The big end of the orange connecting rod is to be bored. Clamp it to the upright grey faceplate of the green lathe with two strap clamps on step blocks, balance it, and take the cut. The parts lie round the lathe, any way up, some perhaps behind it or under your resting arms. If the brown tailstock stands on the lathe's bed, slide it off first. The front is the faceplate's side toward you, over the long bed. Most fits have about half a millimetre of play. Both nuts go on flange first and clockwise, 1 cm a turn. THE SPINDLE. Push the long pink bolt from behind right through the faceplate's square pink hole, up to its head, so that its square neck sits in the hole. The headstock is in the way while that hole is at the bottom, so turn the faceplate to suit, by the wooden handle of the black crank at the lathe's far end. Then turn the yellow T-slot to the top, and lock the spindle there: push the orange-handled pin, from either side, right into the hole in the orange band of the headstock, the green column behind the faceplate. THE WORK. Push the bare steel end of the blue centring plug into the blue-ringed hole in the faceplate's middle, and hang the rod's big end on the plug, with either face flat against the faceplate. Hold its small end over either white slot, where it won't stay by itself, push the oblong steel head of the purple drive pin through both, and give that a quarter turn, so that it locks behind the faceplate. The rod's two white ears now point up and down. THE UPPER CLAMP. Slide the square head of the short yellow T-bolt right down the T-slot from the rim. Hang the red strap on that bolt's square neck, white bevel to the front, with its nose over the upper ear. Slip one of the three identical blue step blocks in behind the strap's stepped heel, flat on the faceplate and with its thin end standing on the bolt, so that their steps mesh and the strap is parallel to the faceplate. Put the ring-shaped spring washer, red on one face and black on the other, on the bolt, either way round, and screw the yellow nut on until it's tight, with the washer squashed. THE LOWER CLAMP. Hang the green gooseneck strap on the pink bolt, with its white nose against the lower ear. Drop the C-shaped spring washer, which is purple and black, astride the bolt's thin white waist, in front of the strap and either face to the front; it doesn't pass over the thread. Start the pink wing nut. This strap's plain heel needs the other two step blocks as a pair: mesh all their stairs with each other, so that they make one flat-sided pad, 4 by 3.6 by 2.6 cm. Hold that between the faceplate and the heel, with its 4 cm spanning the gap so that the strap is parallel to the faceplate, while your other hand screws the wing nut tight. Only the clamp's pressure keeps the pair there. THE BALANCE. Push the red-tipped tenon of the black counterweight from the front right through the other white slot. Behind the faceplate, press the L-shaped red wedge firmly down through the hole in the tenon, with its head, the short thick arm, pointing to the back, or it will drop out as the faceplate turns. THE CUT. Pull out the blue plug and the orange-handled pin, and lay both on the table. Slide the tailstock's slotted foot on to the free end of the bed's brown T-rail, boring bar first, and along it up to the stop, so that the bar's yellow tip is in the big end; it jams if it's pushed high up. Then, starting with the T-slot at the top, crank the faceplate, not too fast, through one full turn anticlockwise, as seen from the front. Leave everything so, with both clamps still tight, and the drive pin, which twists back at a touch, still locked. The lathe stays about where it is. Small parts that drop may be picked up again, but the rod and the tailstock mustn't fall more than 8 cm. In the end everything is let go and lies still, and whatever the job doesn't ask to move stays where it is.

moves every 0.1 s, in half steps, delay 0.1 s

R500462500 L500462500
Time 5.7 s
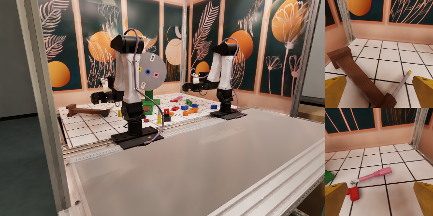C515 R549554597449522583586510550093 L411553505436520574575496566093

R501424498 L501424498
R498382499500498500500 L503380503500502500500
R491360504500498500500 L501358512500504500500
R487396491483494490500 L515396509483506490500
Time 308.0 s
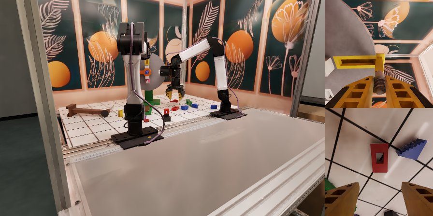C515 R519565537497600501589503454058 L472487550503497600498400497014

L500520506492500500490
L499508504492500500490
L499502504492500500490
L499496502492500500490
L499482502498500500514
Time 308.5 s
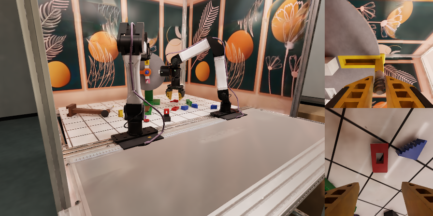C515 R519565537497600501589503454058 L473489550503501600498400501014

L499472502504500499506
L499470502
L499460502510500499500
L499456502512500499500
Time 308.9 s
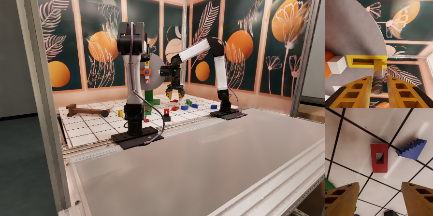C515 R519565537497600501589503454058 L472492550502506600498400506019

L500454502512500499500
L500456502514500498500
L500458502514500498500
L500464502514500498500
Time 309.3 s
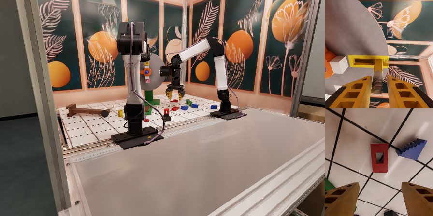C515 R519565537497600501589503454058 L472492550502507600498400507019

L500468502514500498500
L500474502514500498500
L500480502514500498500
L500480502514500498500
L500480502514500498500
L500480502514500498500
L500480502514500498500
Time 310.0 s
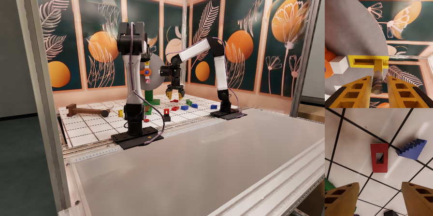C515 R519565537497600501589503454058 L472492550502506600498400506019

L500480502512500499500
L500480502512500499500
L500480502510500499500
L500480502508500500500
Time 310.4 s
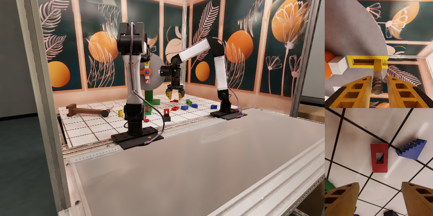C515 R519565537497600501589503454058 L472492550502504600498400504019

L500480502508500500500
L500482502508500500500
L500488502508500498500
L500494502506500499500
L502498500506500499500
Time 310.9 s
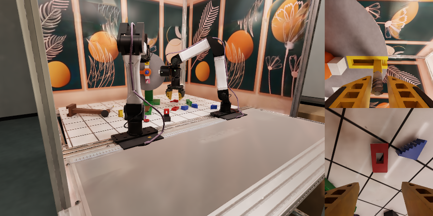C515 R519565537497600501589503454058 L472492550502503600498400503019

L502504500
L502510500
L502516500
L502520500
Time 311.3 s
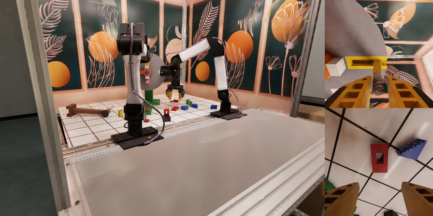C515 R519565537497600501589503454058 L472492550502499600498400499019

L502524501
L502530501
L502536501494502500500
L502540501492502500500
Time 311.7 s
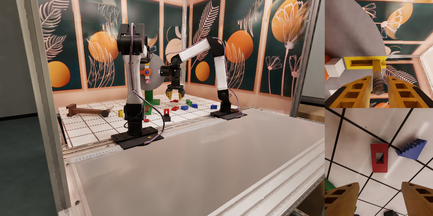C515 R519565537497600501589503454058 L472492550501496600498400496019

L502546501490502501500
L503552503488502501500
L503558503485502500500
L503558505484502500500
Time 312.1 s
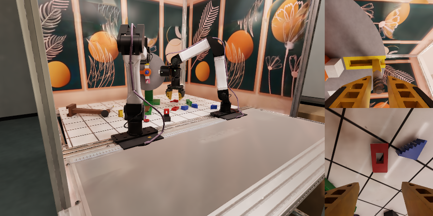C515 R519565537497600501589503454058 L472492550501493600498400493019

L501564506482502501500
L503568505482502501500
L503570505480502501500
L503570505480502501500
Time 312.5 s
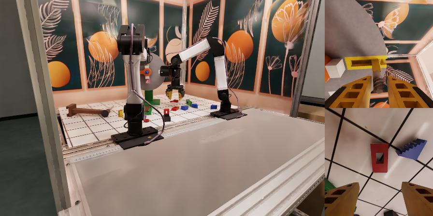C515 R519565537497600501589503454058 L472494550501492600498400492019

L503566505480502501500
L503562505480502501500
L503560505480502501500
L503558505480502501500
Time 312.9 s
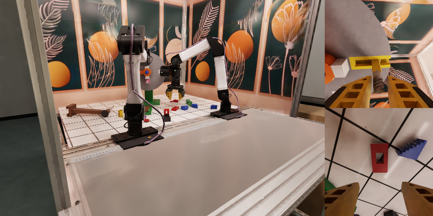C515 R519565537497600501589503454058 L472495550501492600498400492019

L503558505480502501500
L503558505480502501500
L503558505480502501500
L503554505482502501500
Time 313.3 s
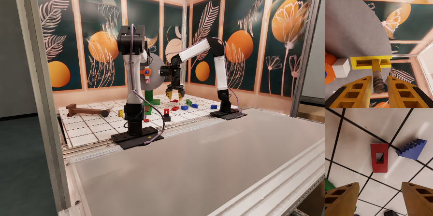C515 R519565537497600501589503454058 L472496550501492600498400492019

L503542503484502500500
L502532501485502500500
L502524501488502501500
L502516501492502500500
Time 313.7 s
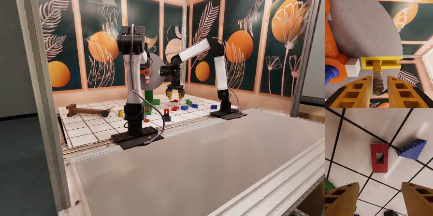C515 R519565537497600501589503454058 L472501550501497600498400497019

L502508500
hold
hold
L500494500
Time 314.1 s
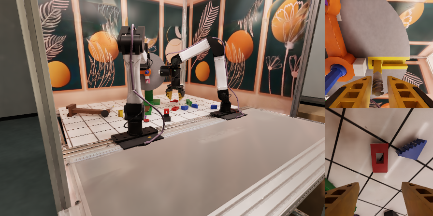C515 R519565537497600501589503454058 L472503550501501600498400501019

L500494500
L500494500
L500496500
L500500500
L500502500
L500506500
L500506500502500500506
L500506500502500500506
hold
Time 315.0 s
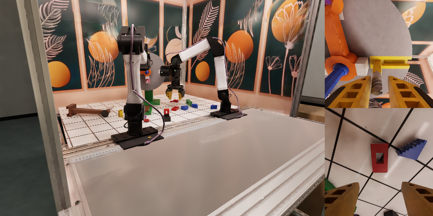C515 R519565537497600501589503454058 L472504550502502600498400502023

hold
hold
hold
hold
hold
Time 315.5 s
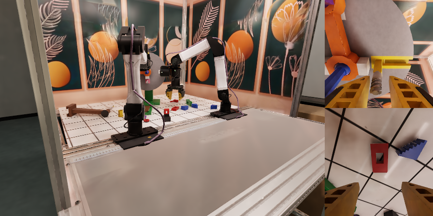C515 R519565537497600501589503454058 L472505550502502600498400502024

L498496500
hold
hold
hold
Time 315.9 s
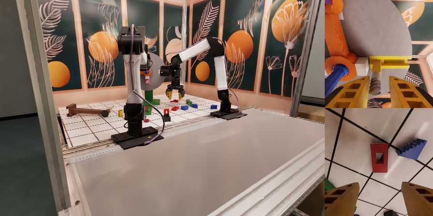C515 R519565537497600501589503454058 L472504550502500600498400500024

hold
R500506500
R498512500
R498518499
R498524499
R497528497
R497530497
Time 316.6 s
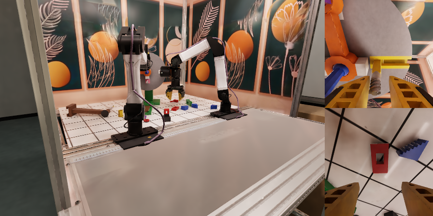C515 R519566537497600501589503454058 L472504550502500600498400500024

R495532497
R495534497
R495534495
R495538495499498496500
